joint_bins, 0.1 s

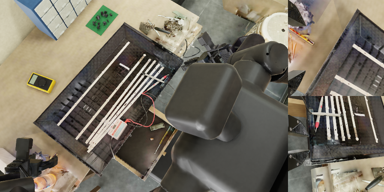R joints 64 -28 -27 -133 -54 37 5, 188 -329 126, 54 24 -80, -5 -95 -32, 28. L joints 81 117 50 -80 51 22 -39, 471 421 165, 13 -22 -97, -86 -50 0, 90. Camera 125 142 1173, 14 -20 -97, -82 -57 0

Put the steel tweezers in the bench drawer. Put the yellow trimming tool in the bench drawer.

112 126 121 134 110 141 112 70 128 128 128 128 128 128 128 224
